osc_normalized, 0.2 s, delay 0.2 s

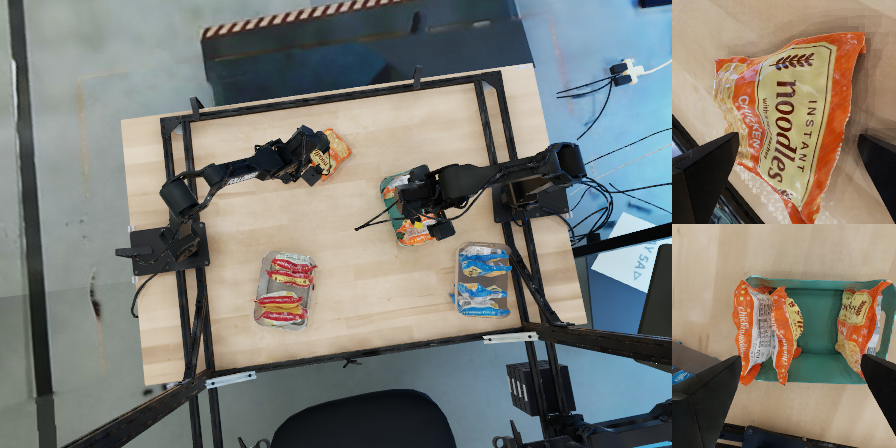R -18 -175 196, -2 9 -100, 98 22 0, 79. L 201 71 33, 25 -47 -85, -40 74 -53, 79. Camera -209 74 1448, 15 -2 -99, -15 -99 0

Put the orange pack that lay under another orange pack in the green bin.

[0.000, 0.000, 0.000, 0.000, 0.000, 0.000, -1.00, 0.001, 0.002, 0.052, 0.009, 0.004, 0.002, -1.00]
